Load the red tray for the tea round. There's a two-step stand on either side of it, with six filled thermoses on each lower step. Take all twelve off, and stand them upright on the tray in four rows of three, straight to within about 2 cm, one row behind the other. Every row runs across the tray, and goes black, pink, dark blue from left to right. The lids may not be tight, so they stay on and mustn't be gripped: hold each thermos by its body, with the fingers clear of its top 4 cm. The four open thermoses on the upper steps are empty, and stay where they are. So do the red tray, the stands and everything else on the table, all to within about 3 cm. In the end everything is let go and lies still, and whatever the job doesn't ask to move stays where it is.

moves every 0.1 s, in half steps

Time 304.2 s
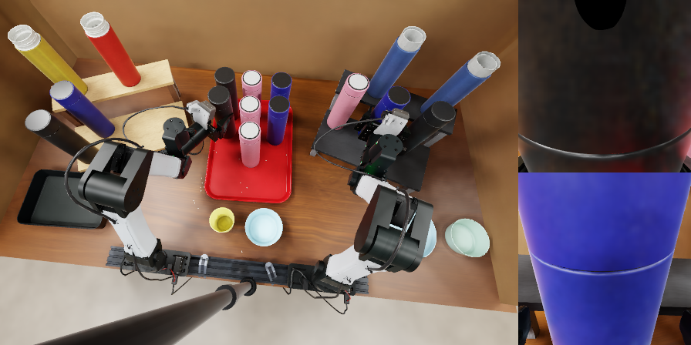C570 R601667357540509591592500460092 L478678367566506575575501434064

R508502533 L497550496490500501490
R502502516 L497550496490500501490
R499504508 L497548494490500503490
R496504503 L497546494490500503490
R496504503 L497546494488500502490
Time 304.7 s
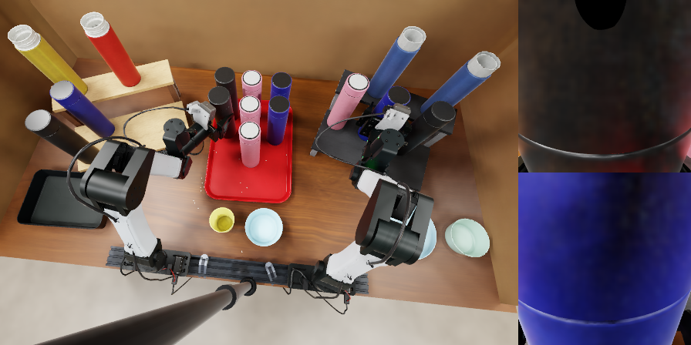C570 R602667359540508591591500460092 L478679367566505575575501434064

R496504503 L497546494488500502490
R496504503 L497540494490500501490
R496504503 L499528494492500501490
R496502503 L499514496
L500506498
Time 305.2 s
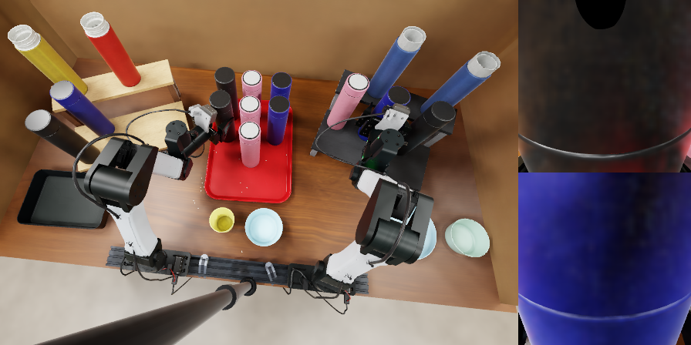C570 R602667360539509592592500460092 L478683366566509575575499434064

L498506498
L500506498
L500506498
L500506498
L500506498
L500506498
L500506498
L500504498
L500504498
R500500500500500500460 L500504498498500500530
R500502500500500500460 L500504498498500500530
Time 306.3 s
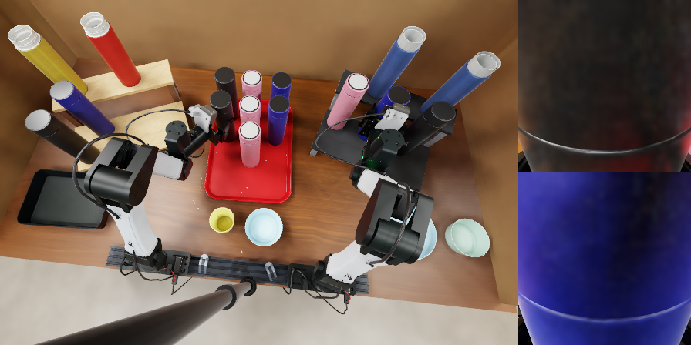C570 R602667360539509592592500461068 L478684366566509575575499434080

R500500500500500500460 L500504498500500500525
R500502500500500500460
R500500500500500500460
R500500500500500500460
R500492500 L493500495
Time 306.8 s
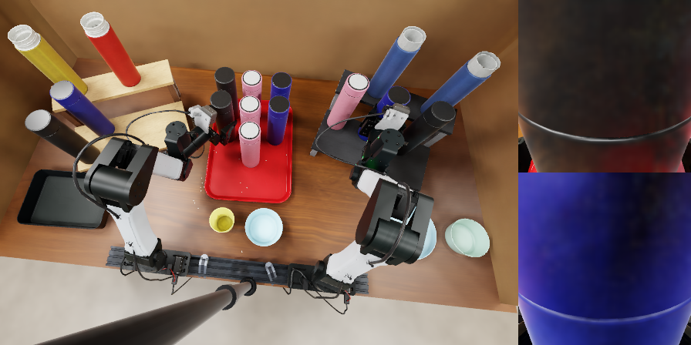C570 R602667360539509592592500461063 L478684366566509575575499434093

R500484500 L488498487
R498466498 L472494467
R495448495 L456480453502498500500
R479442481504492497490 L422460446506484499500
R464436468508486497490 L402444444512474498500
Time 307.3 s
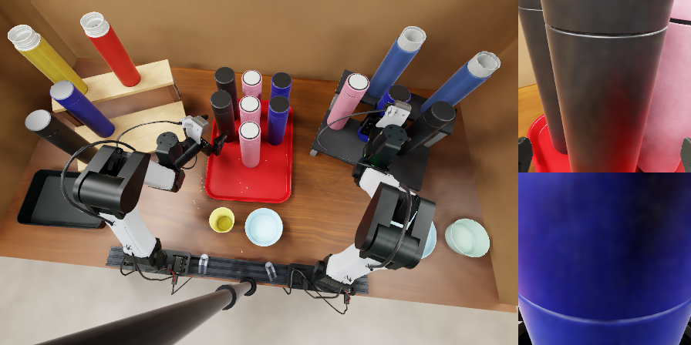C570 R601667360537515592593500462063 L470686356563512577578497437093

R437430454512474496490 L378446447512460498500
R416422442513466494490 L361454452510448499500
R387422438515456494490 L353458457510440499500
R363426439515448494490 L349458459510436501500
R344440448513444494490 L348460461508434501500
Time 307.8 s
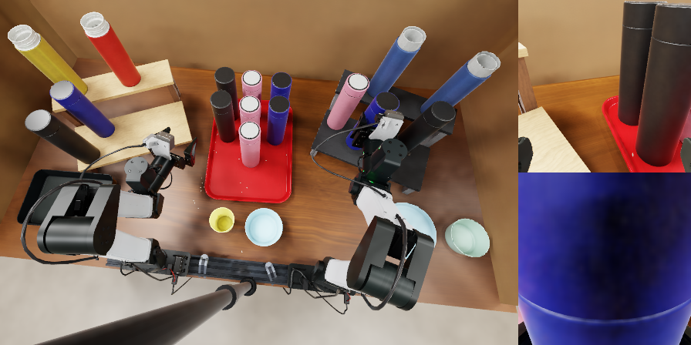C570 R585661349517514598598502482063 L443679344535509593594499465093

R327452458511440494490 L348462461508434501500
R322464465511440494490 L349466459508434501500
R326472464512444496490 L349470455506434501500
R334486465512448496490 L351470453506436501500
R340494464512450496490 L352466451506436501500
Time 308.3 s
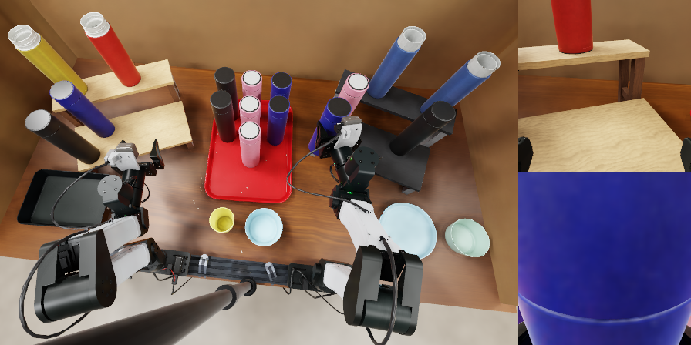C570 R551661345480513597598504519063 L414674335493507600600500507093

R352514467512452496490 L356466448504436501500
R359532470512454496490 L358466444502436502500
R378558476506458497490 L366464445502440502500
R394578478500462498490 L372458450503444504500
R419568480500470498490 L392450460505452505500
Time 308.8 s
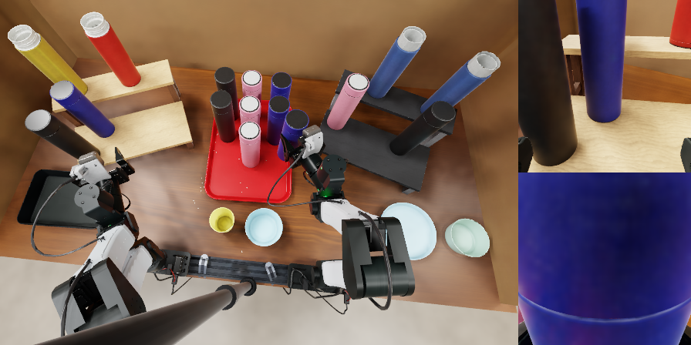C570 R527671342454510588589502546063 L388673324456511589590500544093

R433554483502474498490 L407442468507460505500
R452532484504482497490 L433448479507470505500
R464518485506486499490 L450452484507478507500
R476500485506490499490 L467458492507484507500
R484492486506492499490 L475462495507488505500
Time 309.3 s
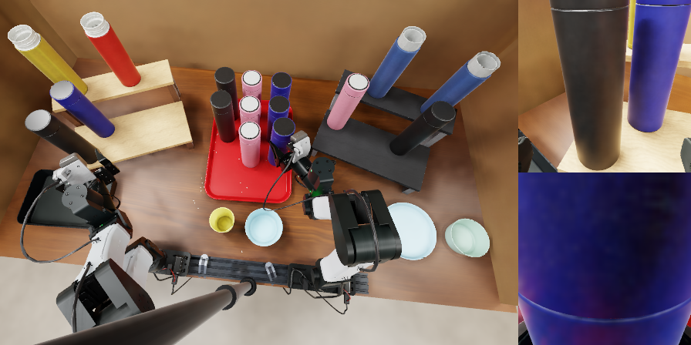C570 R520679341447510584585503553063 L379671320444512582582501557093

R486488486506494499490 L480464499507492505500
R488488485506494499490 L482464500507494505500
R488488487506496499490 L484462500507494507500
R488488487506496499490 L484462500507494507500
R491488489506496499490 L488470500505494505500
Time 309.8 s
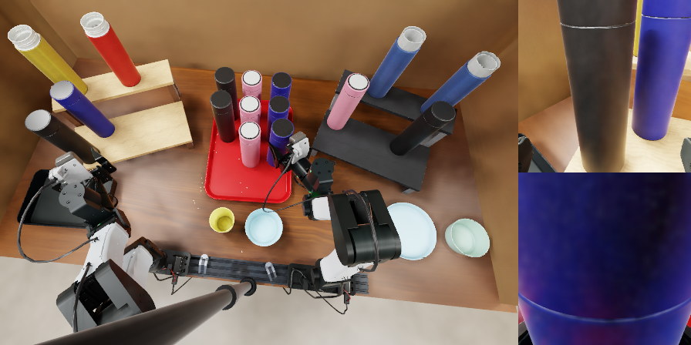C570 R519679340445510583584503555063 L377668320442509581581501558093

R495488493 L492484497
R497488496 L496492499
R500488498
R500488498
R500490498
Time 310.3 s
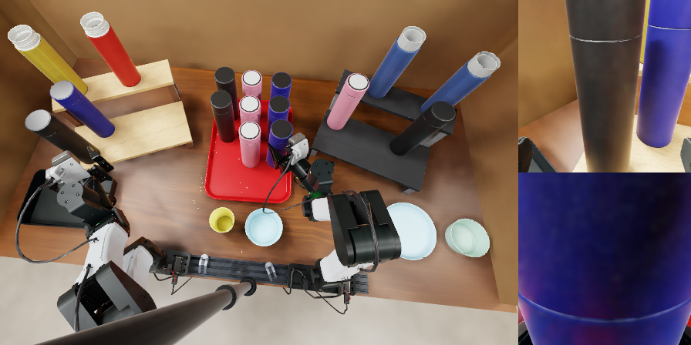C570 R518679340445510583583502556063 L376666320440508580580501560093

R500490500
R500492500
R500496500
hold
hold
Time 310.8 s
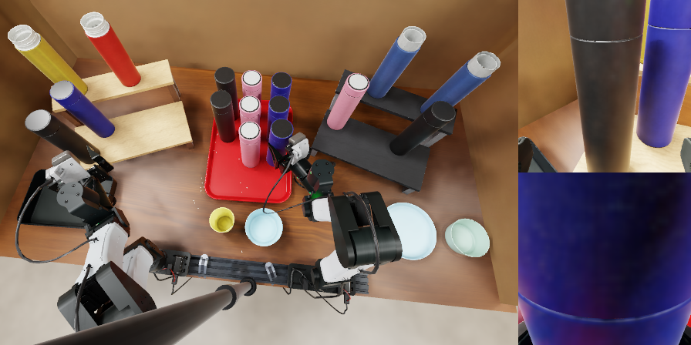C570 R518678340445508583583501556063 L376666320440508580580501560093

hold
R500506500 L497500506
R500514500 L492500513
R500522500 L478502531
R500538500494500499490 L468504547
R500552500490500497490 L457508560
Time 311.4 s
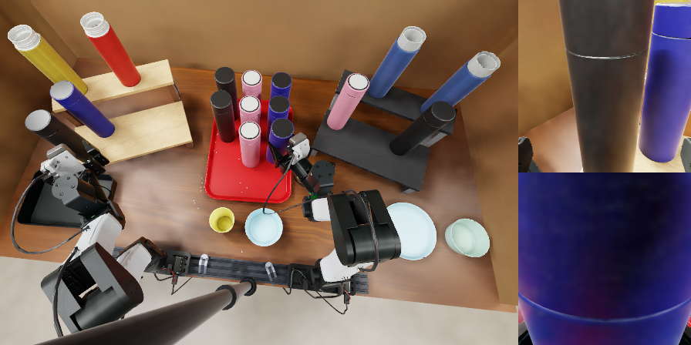C570 R518676340444504583583499556063 L372665325440507580580501560093

R500554500488500498490 L454510565
R500546500490500499490 L456510562
R500542500492500499490 L461510556
R500540500492500499490 L473508540
R500542500490502499490 L482510529
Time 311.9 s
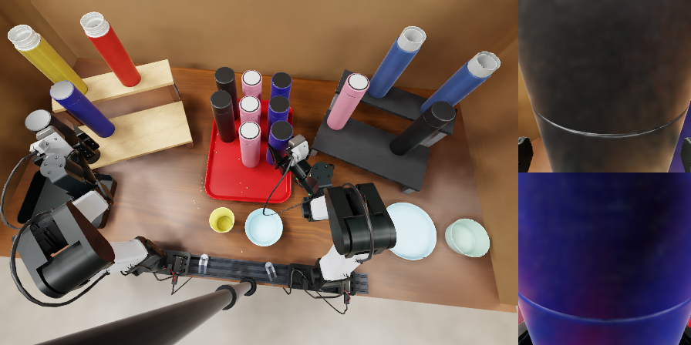C570 R518679340444505583583499556063 L363665337440508580580501560093

R500538500490500499490 L492510515
R502534500490502499490 L497510508
R502532502490502499490 L500510502
R504530501490502499490 L500510502
R502530502492502499490 L500510502
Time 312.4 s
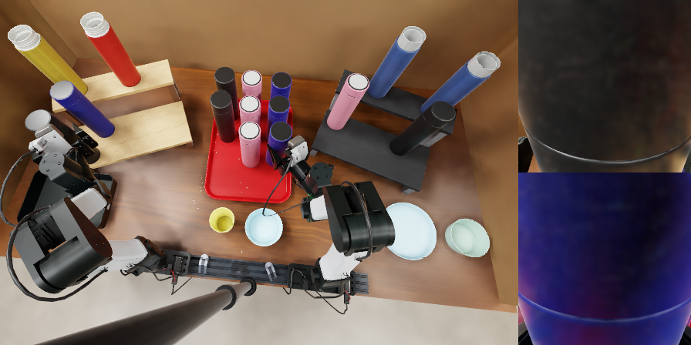C570 R518681340444506583583500556063 L362665338440508580580501560093

R502526502492502499490 L503510504
R502518502494502499490 L502510502
R502506500 L500506500
L502504500
L502504500
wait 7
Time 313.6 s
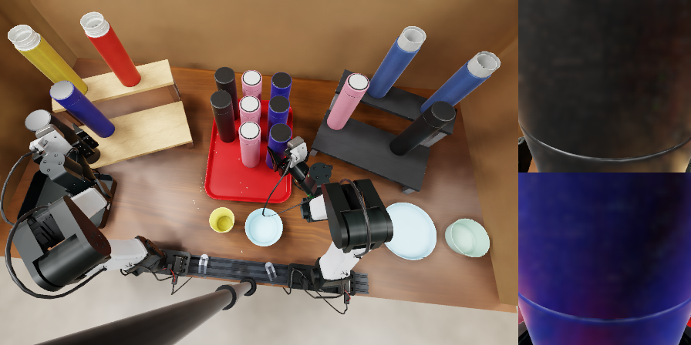C570 R518684339444509583583501556063 L362666338440508579580501560093

hold
R500500500500500500526 L502504500500502500460
R500500500500500500526 L502504500500502498460
R500500500500500500522 L502504500500502498460
L500506498498500498460
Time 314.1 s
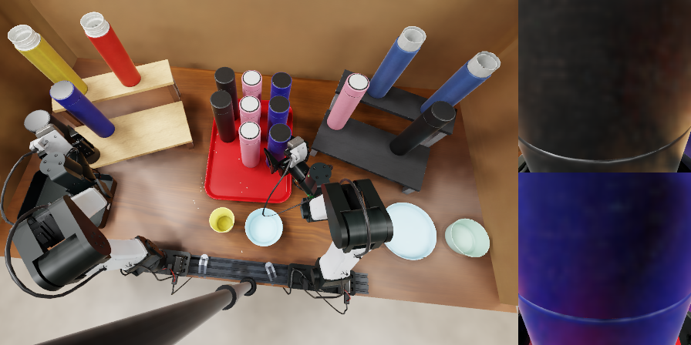C570 R518683340445509583583501556088 L362666338440507580580501560064

L500506498498500498460
L500504498500500498460
R503498494 L500494498
R507498489 L500484498
R520494471502500502500 L504466499
R531488458 L506448501502502500490
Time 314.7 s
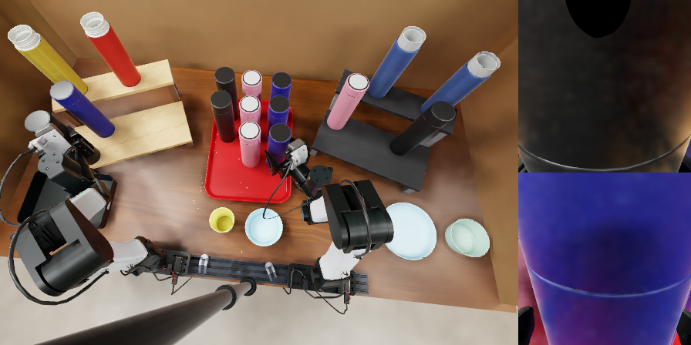C570 R519684337445508583583501555088 L363666337440512579580501560064

R552484453502506502500 L527440503504510501490
R564482453502510502500 L547434506509518505490
R581480459504518501500 L584428511513532506490
R592482466503524504500 L615422513515544508490
R608482476503532504500 L644426509517556508490
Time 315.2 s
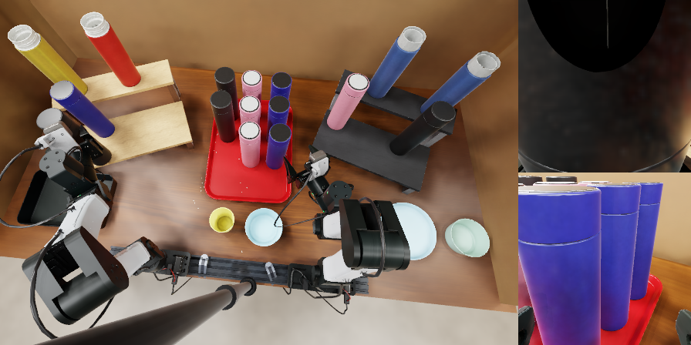C570 R536680330458506590591500542088 L376663337453517587588500548064

R617480483503540504500 L661434509517562508490
R621480488503544504500 L672446508515566506490
R626484492501546504500 L676456505513566504490
R630488493499550504500 L676460501515566504490
R632486495499552506500 L673462498515564504490
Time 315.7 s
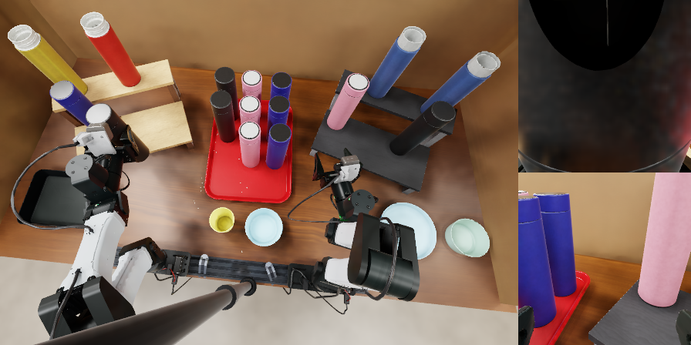C570 R558676328483504599599498517088 L406660339488515598599498512064

R633480497499552506500 L671472496514562502490
R635476498501554506500 L669480494512560502490
R637464502504556503500 L665492497512556500490
R639460502504556501500 L660500501514554500490
R639462498502556502500 L652520508510552499490
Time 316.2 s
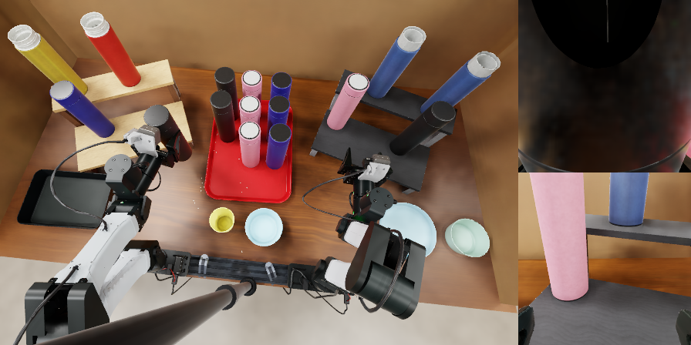C570 R583675328517507598599499483088 L442662339530511595595499470064

R639458496502556502500 L647536511506550499490
R628458495504552501500 L635542511504546499490
R618458493504548501500 L624542508506544499490
R600466491504542501500 L600530507508536499490
R584474491503536504500 L584516509510530497490
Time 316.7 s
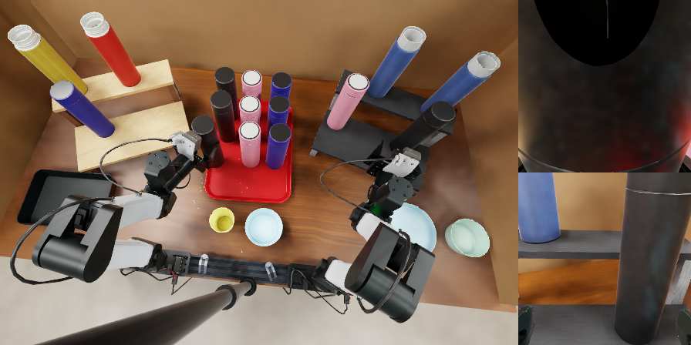C570 R606669328548508588588498452088 L469679341558515580581497442064

R564482494503526504500 L560492512514522496490
R550488495503520504500 L546482512513518494490
R536494495503514504500 L530464512515512494490
R526502499501510506500 L524460511515508494490
R522504499501506506500 L519460510513506494490
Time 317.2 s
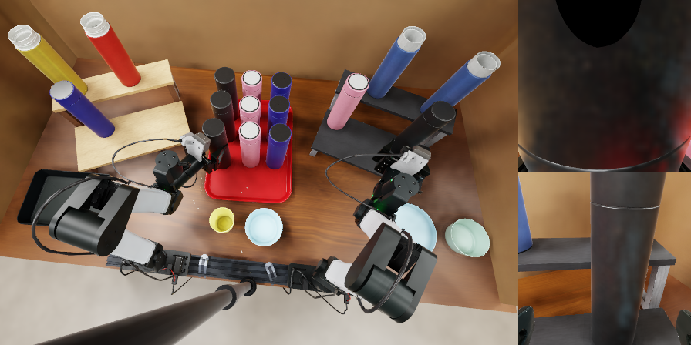C570 R611667327555508583583498445088 L474682341563515576577497437064

R520502499503506506500 L517460510513506494490
R518500500503504506500 L515460510513506494490
R518500500503504504500 L513460510513506494490
R514500500 L513462510512504496490
R506502501 L509472507508504497490
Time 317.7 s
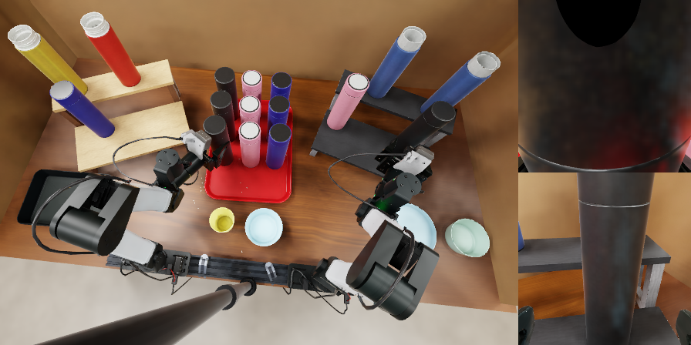C570 R614667327556508582582499443088 L476679342565511575576498435064

L504482501
L500490500
L498492500
L496492501
L496492503
L498492502
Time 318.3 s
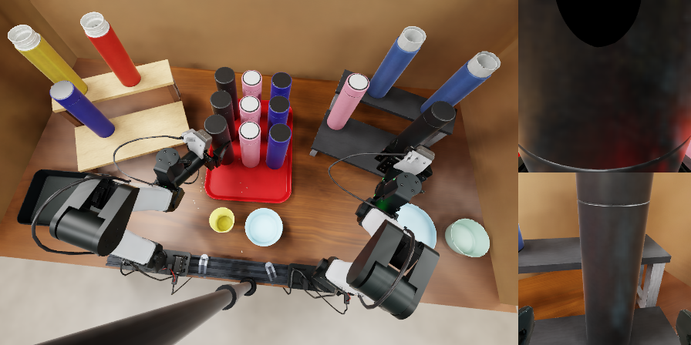C570 R614667327556508582582500443088 L477678342566510574575498434064

L498492500
L498496500
hold
hold
hold
R507500507500500500505 L500508500
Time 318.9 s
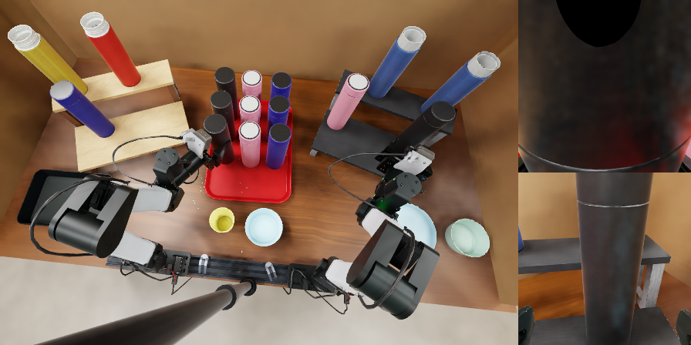C570 R614667327557508582582500443088 L477677342566509575575499434064

R512500513500500500505 L500516500
R524500531 L500522500
R534498544 L500538500
R542500557 L498546498492498503490
R546502562 L497546496492498503490
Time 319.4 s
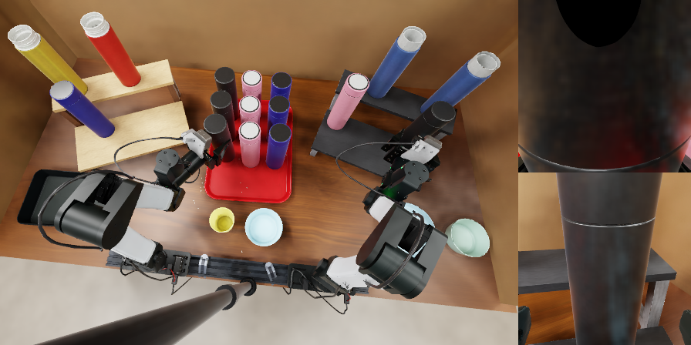C570 R621666336557507582582500443092 L477677343566506575575500434064

R542506561 L497542494492498503490
R538508558 L495544495490498503490
R526506541 L495544495490498503490
R516506530 L495542493490498503490
R506508515 L493538493490498503490
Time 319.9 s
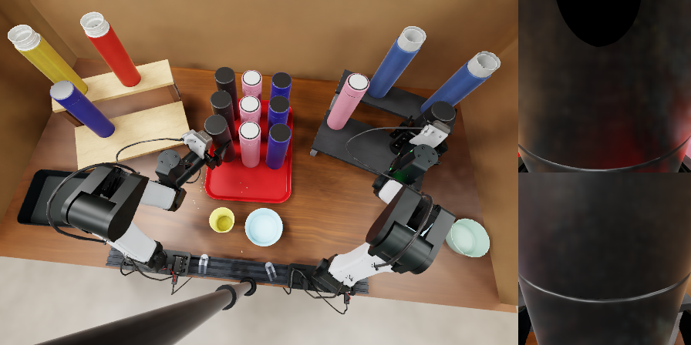C570 R628666345557507582582500442092 L477679343566505575575500434064

R501510508 L493536493490498503490
R496512503 L495534493490498503490
R496512503 L495534491490498503490
R496510503 L495534493490498503490
R496510503 L495530493492498503490
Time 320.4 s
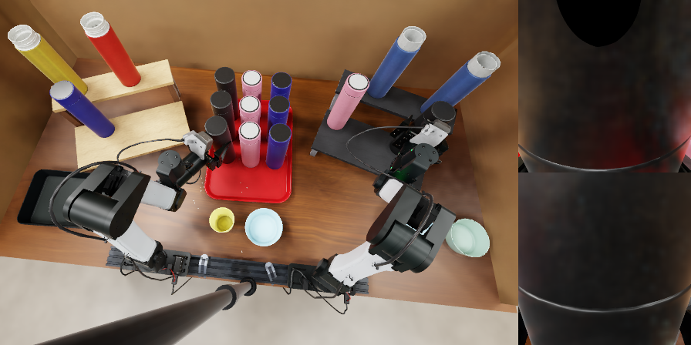C570 R628666346557507582582500442092 L477680343566507575575500434064

R496508503 L495522493494498503490
R496506503 L496512497
R496504503 L498506498
R496502503 L498506498
L498506498
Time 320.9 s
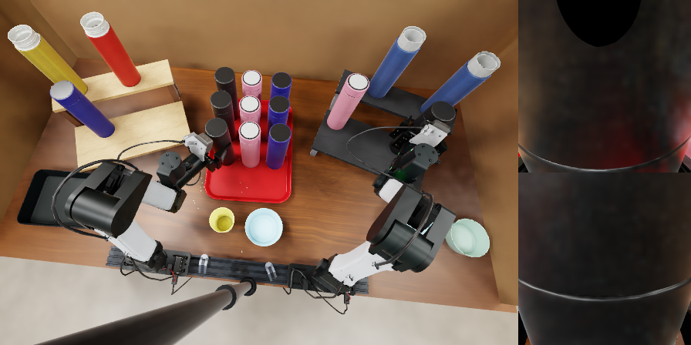C570 R628667346557508582582500442092 L477682342566508575575499434064

L498506498
L498506498
L498506498
L498506498
L498506500
L498506500
L500506500
L500504498
L500504500
L498504500
L498504500
L500504500
L500504498
R500500500500500500460 L498504500498500500531
R500500500500500500460 L498504500498500500531
R500500500500500500460 L500502500500500500525
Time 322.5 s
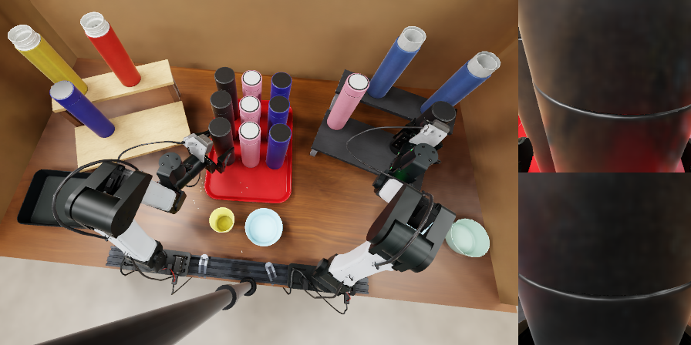C570 R628667346557508582582500443064 L476684342565510575576498435093

R502500500500500500460 L504492501
R502500500500500500460 L504492501
R500500500500500500460 L504494501
R500490500 L502494498
R500480500 L497494494
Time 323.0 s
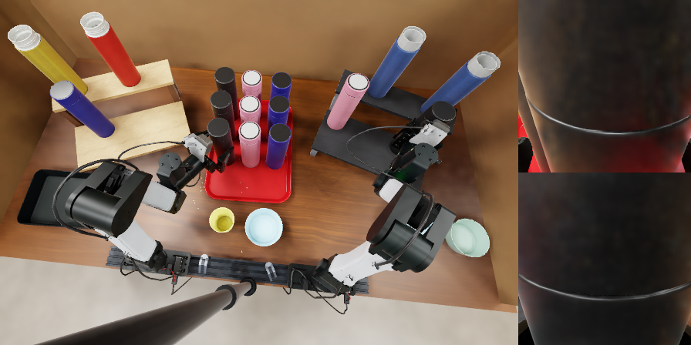C570 R628667346557509582582500443064 L476683342565509575576499435093

R496462499 L488492483
R491444495 L481490474
R466438486504492497490 L467482466504500497500
R447430481507488495490 L457470463507498495500
R408426474511476492490 L443470465507494495500
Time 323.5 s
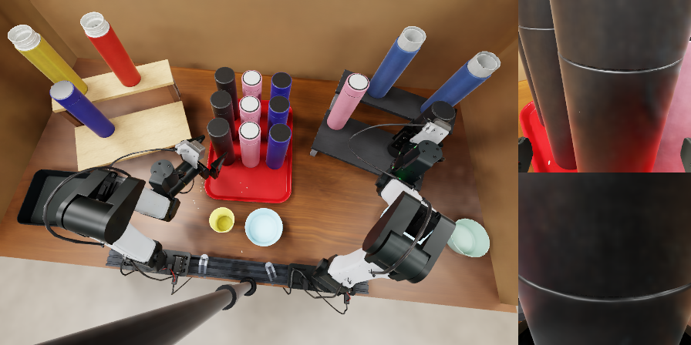C570 R625666344555516582583500445064 L470684337563510577578498437093

R377420468513468492490 L436472470508490497500
R348426463513460492490 L423470480508482497500
R335436459513456492490 L418472487508478497500
R329450456513454492490 L409472496508472497500
R331462456511452494490 L403478501506470497500
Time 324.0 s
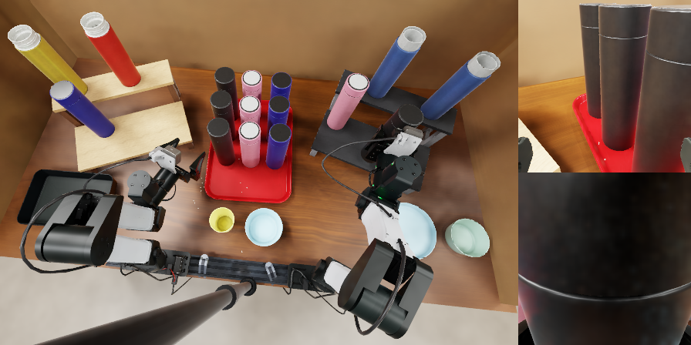C570 R595659336532513594595502468064 L451680335547506588588500453093

R333472453509454495490 L402478503504466497500
R333478453509454495490 L404480505504466497500
R334486451511456494490 L406476508506464497500
R340494452511458494490 L403480511504462497500
R344506450510460497490 L401480511502460498500
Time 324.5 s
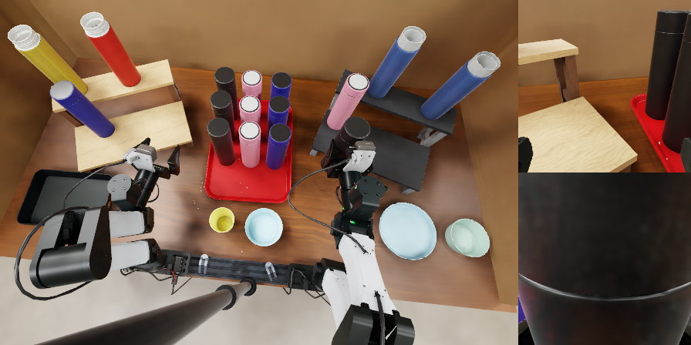C570 R560660328499512599600502501064 L431678336524506597597500476093

R350514451508462497490 L399474513504458497500
R358516450508466497490 L399466515506458499500
R365518451508470499490 L396458520508458499500
R366516459508472499490 L394452522508456499500
R369512467508474501490 L394452522508456501500
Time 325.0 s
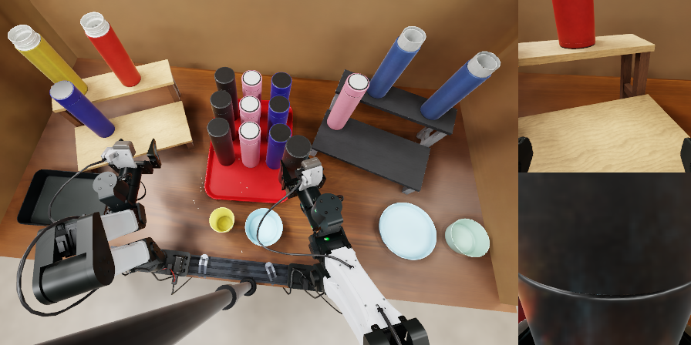C570 R524666318466511593594500535064 L412676338497509600600501503093

R370516481506474501490 L394450520508456501500
R370526491502474502490 L391450518506454501500
R367528503502474500490 L397452515506456499500
R360514512504472501490 L401450513506458501500
R364494522509470507490 L412452509506462499500
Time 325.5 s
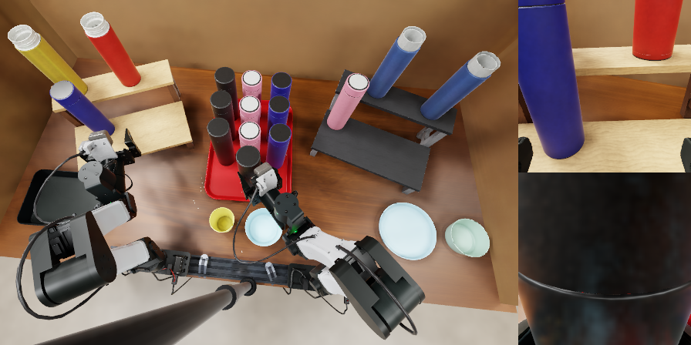C570 R493676316443515581582500557064 L394672341471510595596502529093

R370490521511470509490 L420458508506466499500
R391496514509472507490 L434462507506472499500
R406498504507474507490 L442466506506476499500
R431488499509480507490 L458474505506482497500
R449478499509484509490 L466476504506486497500
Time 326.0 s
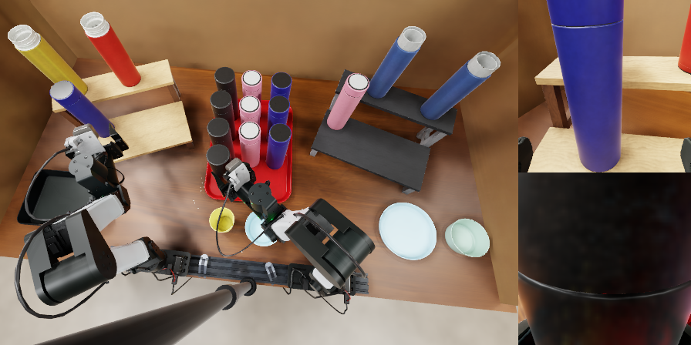C570 R475682319432515571572501569064 L384669342457510590590503543093

R470470500511490509490 L476478505506490497500
R482466500511494509490 L480478505506494499500
R486466500511496507490 L485480506506496499500
R488466500509498507490 L487480506506496499500
R488466500509498507490 L489478506506496499500
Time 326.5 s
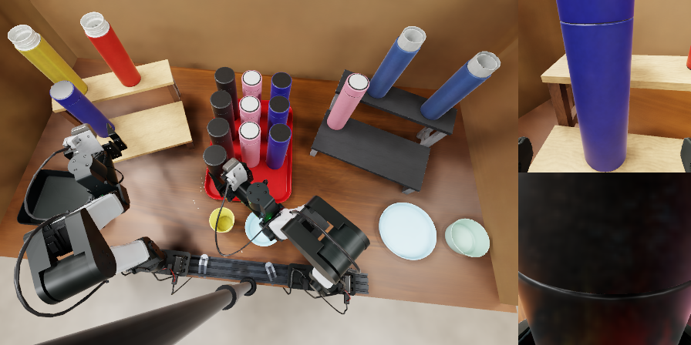C570 R473682319430514570571501571064 L383669342455511589589503545093

R488466500509498507490 L489476506506498499500
R492470501509498507490 L490482503506498499500
R496476503507500505490 L496488503
R498486500 L500492502
R500492500 L500492502
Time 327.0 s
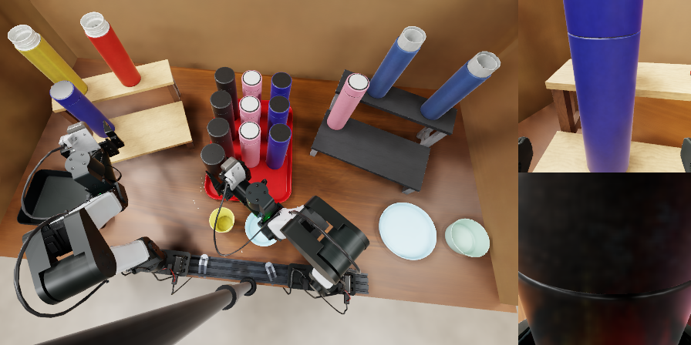C570 R472679319429510570570501571064 L382667342454509588589501546093

R500492500 L500494500
R502492500 L500496500
R502492500
R502492500
R502492500
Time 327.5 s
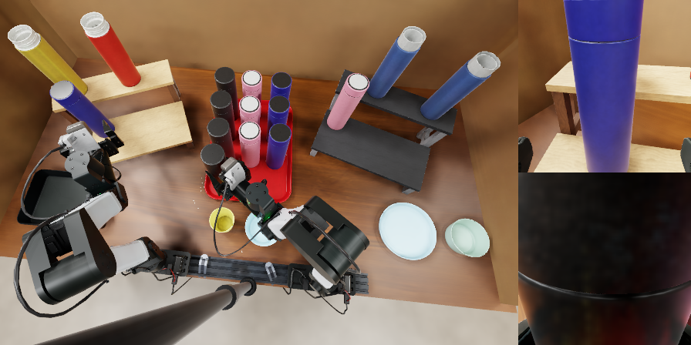C570 R472679319429510570570500572064 L381667343454509588589501546093

R500492500
R500496500
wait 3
R500508500 L497500506
R500514500 L492500515
R500522500 L480500535
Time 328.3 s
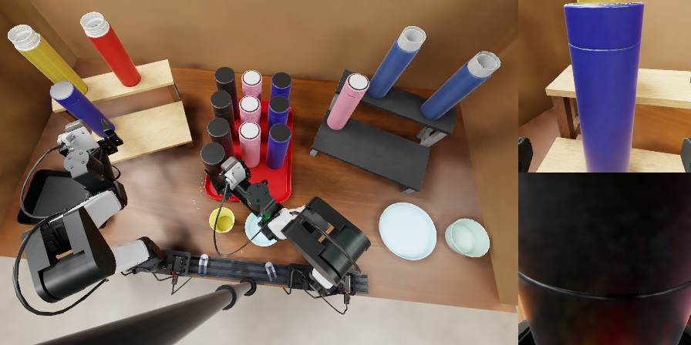C570 R472677319429507570570500572064 L381666343454507588589501546093

R500538498 L473506552
R502552498495500493490 L466508565
R502558498493500491490 L463510571
R504556497493500491490 L465510569
R504552497491500493490 L468510565
